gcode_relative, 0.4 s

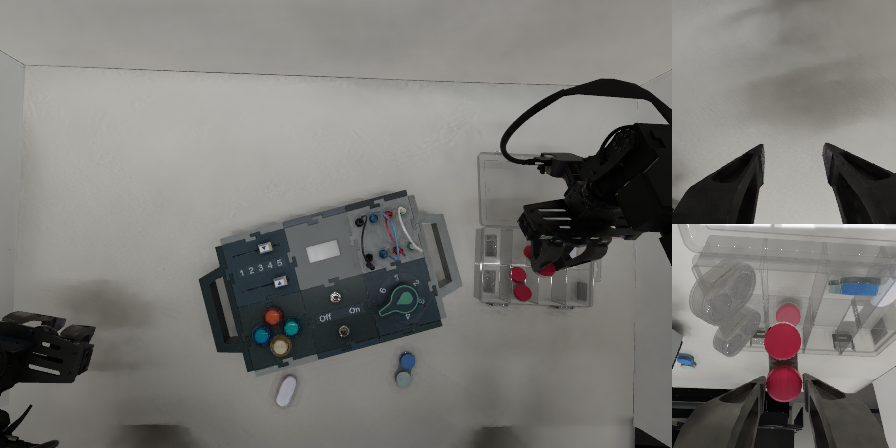R 377 -321 107, -64 1 -77, 1 -100 -3, 27. L 280 379 113, 0 1 -100, 26 97 1, 39. Camera 420 9 631, 3 -2 -100, 1 -100 2

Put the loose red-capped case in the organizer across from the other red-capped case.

T1 G91 G1 X5.5 Y-0.4 Z-3.9 A-0.9 B0.5 C-1.7 S14.3
T2 G91 G1 X0.0 Y0.0 Z0.0 A0.0 B0.0 C0.0 S39.7
